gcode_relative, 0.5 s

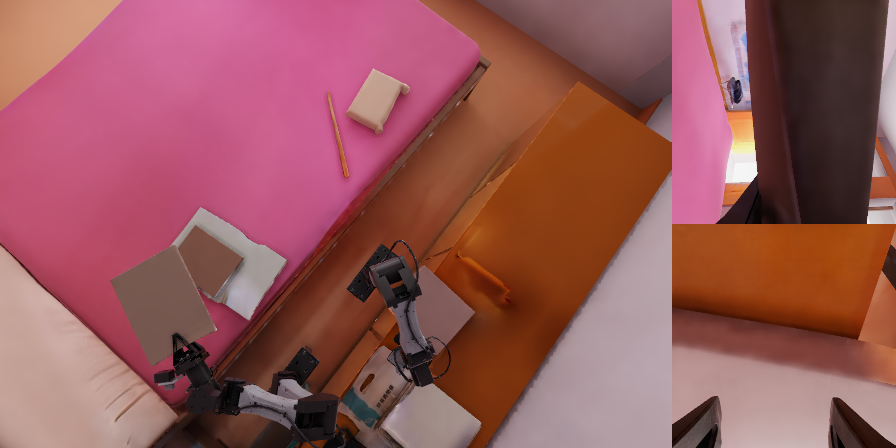R -235 -139 412, -11 -23 -97, 99 1 -12, 55. L 326 274 653, 94 -32 4, -4 2 100, 21. Camera 56 -87 1728, 12 -15 -98, -79 -62 0

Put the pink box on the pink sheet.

T1 G91 G1 X7.5 Y4.7 Z-11.4 A-0.3 B-0.5 C-3.7 S53.9
T2 G91 G1 X0.0 Y0.0 Z0.0 A0.0 B0.0 C0.0 S0.0
